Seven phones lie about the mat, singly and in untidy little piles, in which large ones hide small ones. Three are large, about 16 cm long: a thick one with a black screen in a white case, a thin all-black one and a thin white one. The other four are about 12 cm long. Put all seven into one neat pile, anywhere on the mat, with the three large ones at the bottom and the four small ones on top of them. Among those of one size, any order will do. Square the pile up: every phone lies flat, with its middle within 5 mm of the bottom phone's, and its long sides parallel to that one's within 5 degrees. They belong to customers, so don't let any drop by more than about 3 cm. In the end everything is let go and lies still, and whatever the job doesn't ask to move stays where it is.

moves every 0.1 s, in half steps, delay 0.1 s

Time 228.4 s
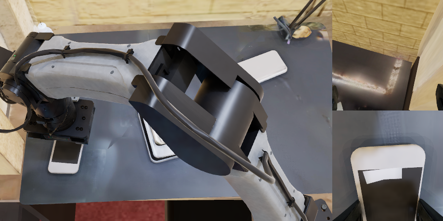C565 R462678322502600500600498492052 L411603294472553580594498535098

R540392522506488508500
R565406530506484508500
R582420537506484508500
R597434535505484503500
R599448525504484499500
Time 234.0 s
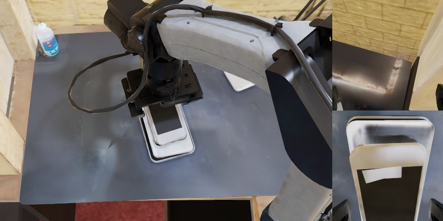C565 R503671333503600500595497532075 L411603294472553580594498535098

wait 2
R494462507508500508500
R489428514515500514500
R496410518514510511500
R504408519507520506500
R521436534507536506500
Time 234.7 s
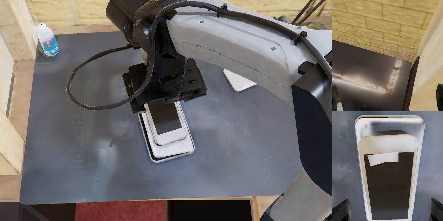C565 R503663332501600502595498531075 L411603294472553580594498535098

R539462546511548507500
R558474550511554507500
R569480547509554504500
R554486533507540504500
R554492531505540503500
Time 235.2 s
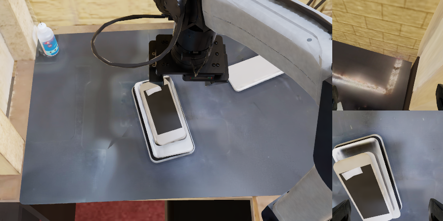C565 R514658340499600505600500503075 L411603294472553580594498535098

R564494535508542502500
R552494531506536501500
R557492530506538501500
R564492535508542502500
R556492532508536502500
